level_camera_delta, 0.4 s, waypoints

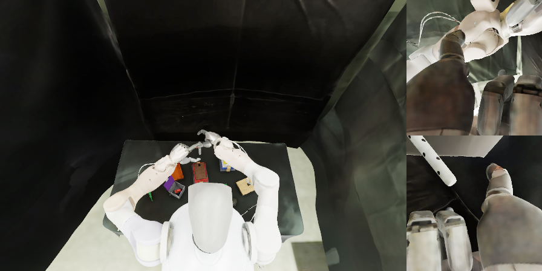R -35 1177 738, -70 71 9, -13 0 -99, 83, tips -60 -50 201, -57 -149 200, -22 -78 97, -3 -80 91, 16 -85 80. L -34 1082 610, 87 36 34, 11 -82 56, 81, tips -56 52 198, -55 148 198, -25 78 97, -3 80 93, 15 86 83. Camera 1352, -1 83 56, 100 1 0

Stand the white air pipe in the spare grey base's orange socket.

R501526502500500501459t511478500i511526500 L500500500500500500502t500500500i500499500r500500500
